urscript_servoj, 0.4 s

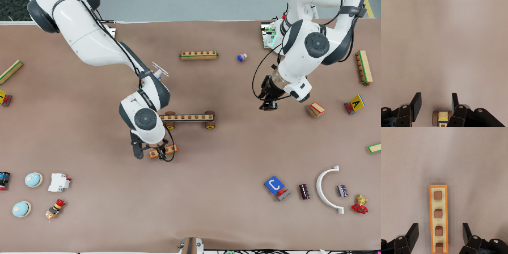R joints 28 47 8 -82 -6 129 112, 595 -113 50, 0 0 -100, -96 -28 0, 68. L joints -17 -6 -8 -138 -11 134 -107, 440 307 202, -1 -14 -99, 100 0 -1, 48. Camera 861 37 1038, -35 -2 -94, -1 100 -2
servoj([0.4911, 0.8161, 0.1313, -1.4299, -0.1109, 2.2447, 1.9488]) # right
rq_move(59) # right
servoj([-0.2896, -0.1024, -0.1472, -2.4007, -0.1918, 2.3438, -1.8717]) # left
rq_move(116) # left

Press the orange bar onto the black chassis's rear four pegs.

servoj([0.4963, 0.8718, 0.1247, -1.3986, -0.1178, 2.2703, 1.9506]) # right
rq_move(60) # right
servoj([-0.2897, -0.0981, -0.1475, -2.3932, -0.1913, 2.3453, -1.8711]) # left
rq_move(117) # left
